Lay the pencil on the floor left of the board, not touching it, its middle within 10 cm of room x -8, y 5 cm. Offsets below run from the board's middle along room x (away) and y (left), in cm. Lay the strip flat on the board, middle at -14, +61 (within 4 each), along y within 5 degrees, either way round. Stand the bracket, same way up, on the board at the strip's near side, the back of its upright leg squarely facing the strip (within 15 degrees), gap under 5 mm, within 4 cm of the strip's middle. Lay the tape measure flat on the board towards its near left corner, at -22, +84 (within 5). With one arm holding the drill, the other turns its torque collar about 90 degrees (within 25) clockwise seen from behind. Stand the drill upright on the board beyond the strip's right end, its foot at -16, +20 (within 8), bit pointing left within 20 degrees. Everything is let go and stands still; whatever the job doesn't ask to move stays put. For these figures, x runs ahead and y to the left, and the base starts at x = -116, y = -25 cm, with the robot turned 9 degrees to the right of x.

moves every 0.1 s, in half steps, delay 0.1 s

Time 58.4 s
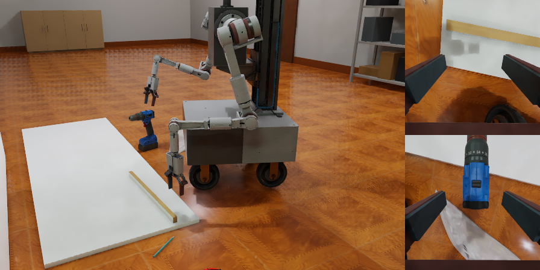C521 R411673833481597483434501575078e507623864 L471718615501600501433500575077e557634631 E500552

hold
L502502498500502500500e504500498
L509510489500506498500e505498492
L516520477500512496500e504498482
L523528466500518496500e505496470
L528536452503522494500e505496462
L537542441503524492500e504494456
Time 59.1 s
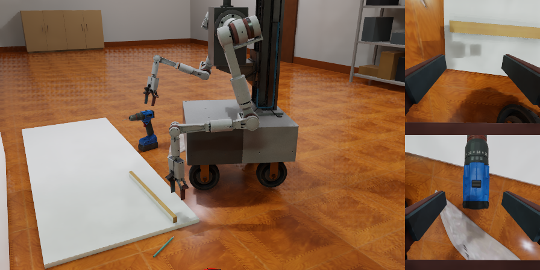C521 R411673833481597483434501575078e507623864 L474722612502600501441500581077e558633628 E500552

L542544432503526492500e505492448
L550544418505528492500e505488442
L551540408505528492500e503486440
L553536398505528494500e502484436
L554532390506528497500e504480434
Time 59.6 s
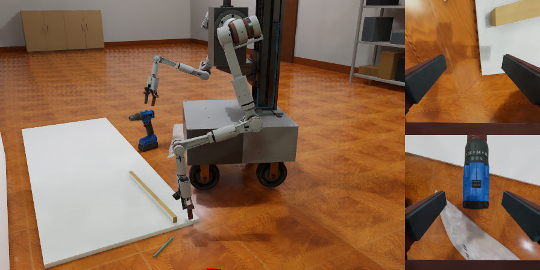C521 R411673833481597483434501575078e507623864 L487735590510599505468499595077e559630612 E500552

L555526382504526496500e500478432
L553518376504524498500e500474432
L552508374504524500500e500472432
L548500372502522502500e502470434
L542492373499518506500e500468438
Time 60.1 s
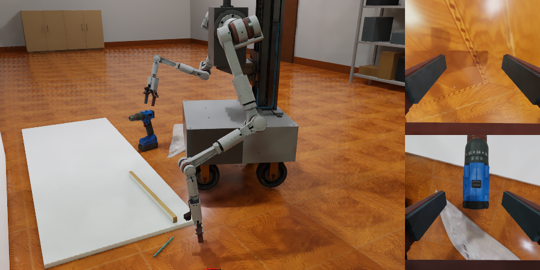C521 R411673833481597483434501575078e507623864 L502741559513599507494494600077e560624595 E500552

L538484373499516506500e499468442
L533480380499516506500e495468445
L528476386497514508500e498468452
L524472396495514510500e500470458
L518472407493512507500e499472462
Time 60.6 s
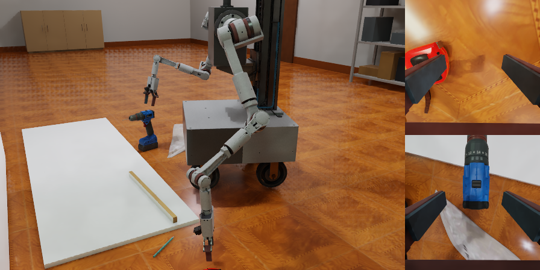C521 R411673833481597483434501575078e507623864 L510737530507600506510494599077e559616581 E500552

L513472419493508505500e497474468
L512476437495506506500e496480474
L508482455497504506500e498486482
L505490472e497492490
L501496490e498496496
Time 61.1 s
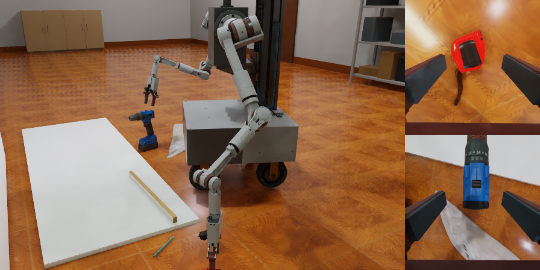C521 R411673833481597483434501575078e507623864 L513731511501600501518499598077e559611573 E500552

hold
hold
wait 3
L498510498
L496520496
L496522496500502500500
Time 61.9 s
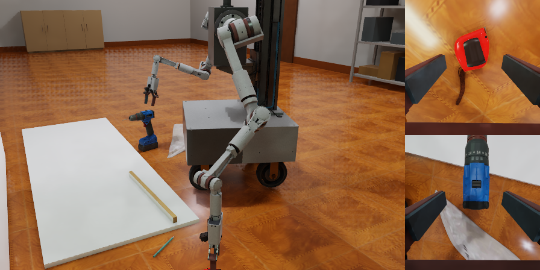C521 R411673833481597483434501575078e507623864 L514732509500600501518499598077e557610572 E500552

L494522497
L496522500
L496524500
L496524500
L496524500
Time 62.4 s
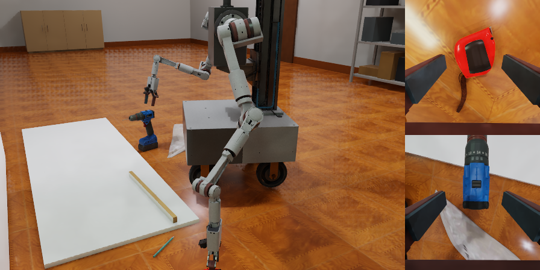C521 R411673833481597483434501575078e507623864 L513738507501600500519500598077e550611572 E500552

L498524500
L498522502
L498522502
L500524502
L498520500
